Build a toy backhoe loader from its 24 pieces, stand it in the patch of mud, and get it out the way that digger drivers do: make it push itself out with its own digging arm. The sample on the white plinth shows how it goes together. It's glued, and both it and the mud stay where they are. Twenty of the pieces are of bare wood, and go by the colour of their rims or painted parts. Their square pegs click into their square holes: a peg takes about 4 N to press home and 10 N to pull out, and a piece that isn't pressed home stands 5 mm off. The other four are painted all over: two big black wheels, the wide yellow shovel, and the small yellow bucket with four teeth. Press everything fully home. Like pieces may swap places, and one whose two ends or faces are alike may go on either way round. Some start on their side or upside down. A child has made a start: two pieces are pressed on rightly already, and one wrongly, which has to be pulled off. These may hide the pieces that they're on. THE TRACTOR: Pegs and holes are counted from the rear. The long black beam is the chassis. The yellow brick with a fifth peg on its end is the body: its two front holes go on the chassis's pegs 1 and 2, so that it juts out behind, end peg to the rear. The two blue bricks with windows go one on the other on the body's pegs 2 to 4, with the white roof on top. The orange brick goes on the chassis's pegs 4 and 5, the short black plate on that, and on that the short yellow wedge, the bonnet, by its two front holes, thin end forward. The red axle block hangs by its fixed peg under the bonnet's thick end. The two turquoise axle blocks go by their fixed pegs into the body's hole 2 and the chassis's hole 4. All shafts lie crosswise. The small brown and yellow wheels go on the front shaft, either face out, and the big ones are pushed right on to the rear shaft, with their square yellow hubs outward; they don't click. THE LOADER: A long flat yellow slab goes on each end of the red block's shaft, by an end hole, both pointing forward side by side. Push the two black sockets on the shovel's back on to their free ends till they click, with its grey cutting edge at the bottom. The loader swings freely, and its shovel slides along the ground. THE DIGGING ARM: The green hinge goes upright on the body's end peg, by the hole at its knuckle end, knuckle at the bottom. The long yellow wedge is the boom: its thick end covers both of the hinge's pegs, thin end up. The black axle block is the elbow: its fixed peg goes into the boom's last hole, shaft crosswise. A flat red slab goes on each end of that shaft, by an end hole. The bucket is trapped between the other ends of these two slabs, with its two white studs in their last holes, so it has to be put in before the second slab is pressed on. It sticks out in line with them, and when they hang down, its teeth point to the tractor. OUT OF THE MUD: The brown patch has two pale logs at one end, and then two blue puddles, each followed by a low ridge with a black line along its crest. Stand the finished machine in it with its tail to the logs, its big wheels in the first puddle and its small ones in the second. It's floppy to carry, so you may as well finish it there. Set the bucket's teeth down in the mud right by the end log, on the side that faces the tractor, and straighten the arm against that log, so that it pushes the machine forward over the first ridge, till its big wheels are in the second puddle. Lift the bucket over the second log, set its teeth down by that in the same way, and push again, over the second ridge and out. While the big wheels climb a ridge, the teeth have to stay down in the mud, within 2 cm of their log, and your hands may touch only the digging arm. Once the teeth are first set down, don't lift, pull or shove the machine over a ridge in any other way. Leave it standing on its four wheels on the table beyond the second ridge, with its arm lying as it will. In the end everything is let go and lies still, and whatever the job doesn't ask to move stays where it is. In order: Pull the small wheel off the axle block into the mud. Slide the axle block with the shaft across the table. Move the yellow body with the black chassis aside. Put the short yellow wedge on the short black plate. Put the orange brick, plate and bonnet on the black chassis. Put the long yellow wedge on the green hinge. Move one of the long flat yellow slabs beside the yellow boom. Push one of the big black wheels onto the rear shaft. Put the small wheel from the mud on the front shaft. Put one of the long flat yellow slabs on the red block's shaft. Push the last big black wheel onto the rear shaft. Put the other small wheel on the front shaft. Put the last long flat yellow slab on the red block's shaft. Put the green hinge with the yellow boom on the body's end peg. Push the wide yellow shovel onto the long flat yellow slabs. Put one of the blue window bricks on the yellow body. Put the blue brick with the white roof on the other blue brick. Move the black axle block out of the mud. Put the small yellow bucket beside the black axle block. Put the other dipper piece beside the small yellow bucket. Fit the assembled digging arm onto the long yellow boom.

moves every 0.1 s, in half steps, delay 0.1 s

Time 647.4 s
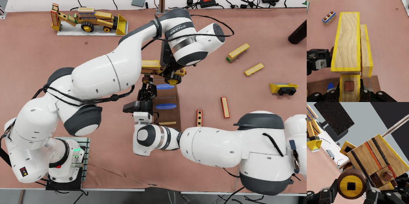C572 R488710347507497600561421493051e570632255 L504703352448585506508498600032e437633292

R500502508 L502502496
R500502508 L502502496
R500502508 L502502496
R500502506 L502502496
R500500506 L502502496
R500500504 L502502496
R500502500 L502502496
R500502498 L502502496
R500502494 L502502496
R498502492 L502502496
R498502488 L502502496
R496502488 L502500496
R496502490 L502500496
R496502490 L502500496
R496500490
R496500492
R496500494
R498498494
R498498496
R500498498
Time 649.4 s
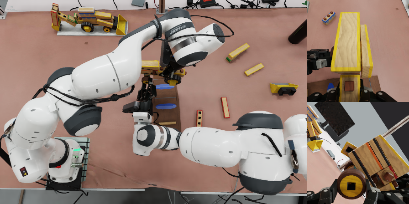C572 R488710347507497600561421493051e570633255 L504703352448585506509498600032e437633292

hold
R502498502
R502496502
R502496504
R502496506
R502496506
R502496508
R502496508
R502496510
R502496510
R502496510
R502496510
R502496510
R502496510
R502496510
R502496510
R502496510
R502496502
R502496496
R504496480500502496490
R506496466500502492490
R506496464500502492490
R510494464500502486490 L498500504
R514492466500504480490 L496500508
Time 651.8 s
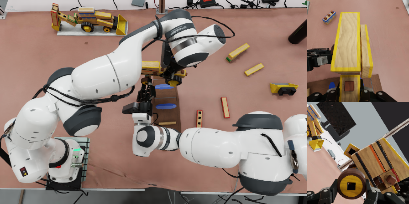C572 R487710346506497600559419494051e570633255 L505703351449586506509498600032e437633292

R520492466500504476490 L494500510
R522492466500504474490 L494500510
R524492464498504474490 L494500510
R528492464498504474490 L496500508
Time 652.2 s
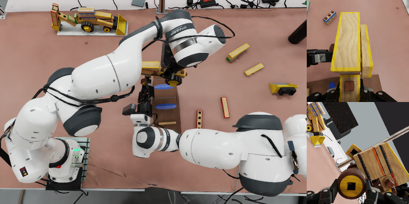C572 R487710345506496600548412494051e570633254 L505703351449586506509498600032e437633292

R530492464498504474490 L498500506
R532490464498504474490
R532488462498504472490
R534488462496504472490
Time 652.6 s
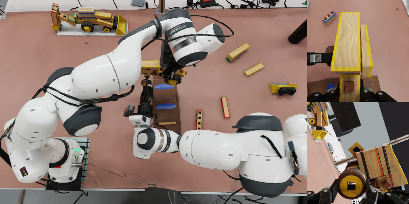C572 R487710344506495600535406494051e570633254 L504703352448585506508498600032e437633292

R534486462496504472490
R536486462496504474490
R536484464496504476490
R536486464496504480490
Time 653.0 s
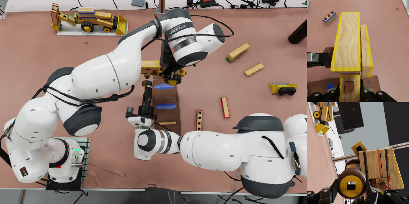C572 R488710342506495600522403494051e570633253 L504703352448585506508498600032e437633292

R534486466496504484490
R532488466498502488490
R530488468498502492490
R528488470
